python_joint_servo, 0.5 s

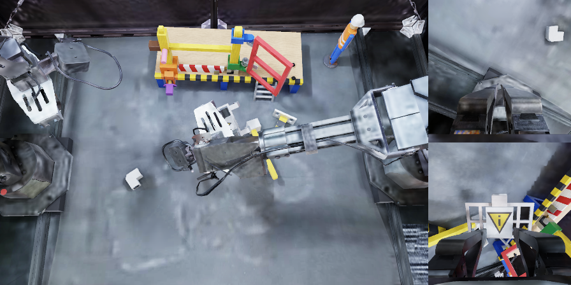R joints 3 33 -14 -34 89 -10, 91 -26 103, 58 -23 -78, 79 41 46, 35. L joints 32 -37 37 0 88 2, 86 330 212, 0 -1 -100, -87 -49 1, 2. Camera -177 20 787, 31 -1 -95, -3 -100 0
right.servo_j([0.058, 0.575, -0.241, -0.599, 1.560, -0.169])
right.gripper.move(0.035)
left.servo_j([0.558, -0.639, 0.653, -0.009, 1.537, 0.036])
left.gripper.move(0.002)

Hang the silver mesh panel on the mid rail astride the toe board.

right.servo_j([0.042, 0.656, -0.283, -0.898, 1.590, -0.429])
right.gripper.move(0.000)
left.gripper.move(0.001)
